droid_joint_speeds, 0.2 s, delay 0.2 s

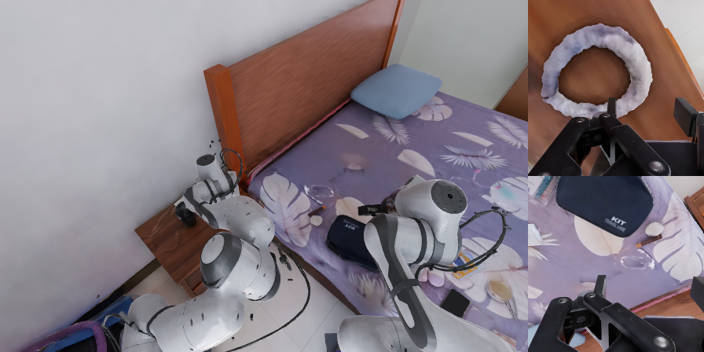R joints -4 -63 -7 -161 -2 126 -8, 346 -361 401, 47 1 -88, 3 100 2, 89. L joints -79 56 76 -118 -64 118 -72, 570 208 115, 4 0 -100, -98 -17 -3, 64. Camera -106 -4 1115, 66 0 -75, -2 -100 -2

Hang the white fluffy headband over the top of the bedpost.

[0.00, 0.00, 0.00, 0.00, 0.00, 0.00, 0.00, 0.00, 0.00, 0.01, 0.01, 0.00, 0.00, -0.01, 0.03, 0.28]
